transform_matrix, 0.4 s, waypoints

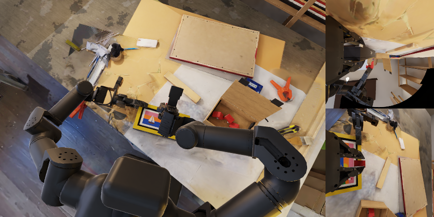R 410 19 139, 48 18 -86, 11 -98 -14, 29. L 389 136 60, 14 -98 -14, 2 -14 99, 57. Camera 158 -38 957, 27 9 -96, 36 -93 1
right matrix: 0.867 0.112 0.485 0.410 0.027 -0.983 0.179 0.019 0.497 -0.143 -0.856 0.139; gripper: 0.029
left matrix: 0.990 0.021 0.143 0.389 0.144 -0.142 -0.979 0.136 0.000 0.990 -0.143 0.060; gripper: 0.057

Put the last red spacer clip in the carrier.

right matrix: 0.798 -0.059 0.600 0.476 -0.096 -0.995 0.029 -0.084 0.595 -0.080 -0.799 0.139; gripper: 0.000
left matrix: 0.989 0.020 0.144 0.389 0.145 -0.139 -0.980 0.136 0.000 0.990 -0.141 0.060; gripper: 0.015
